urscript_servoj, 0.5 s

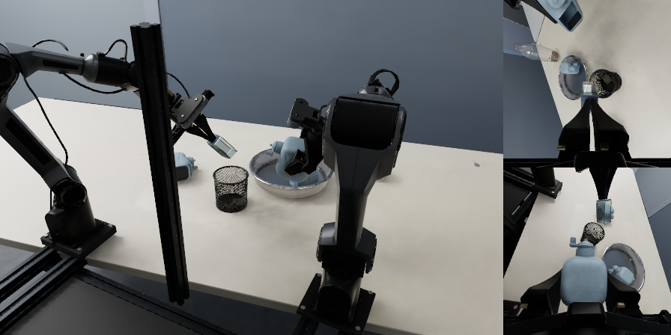R joints 4 68 -44 43 65 -113, 207 -148 190, 11 66 -74, 98 6 20, 58. L joints -31 72 -45 -24 33 104, 237 66 200, 37 -54 -76, -68 39 -61, 4. Camera -594 -331 649, 82 28 -50, 33 -94 0
servoj([0.0710, 1.1790, -0.7604, 0.7504, 1.1263, -1.9688]) # right
rq_move(106) # right
servoj([-0.5328, 1.2491, -0.7791, -0.4163, 0.5799, 1.8139]) # left
rq_move(246) # left

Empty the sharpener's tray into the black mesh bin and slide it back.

rq_move(209) # right
servoj([-0.5466, 1.2622, -0.7732, -0.4212, 0.5646, 1.7761]) # left
rq_move(255) # left
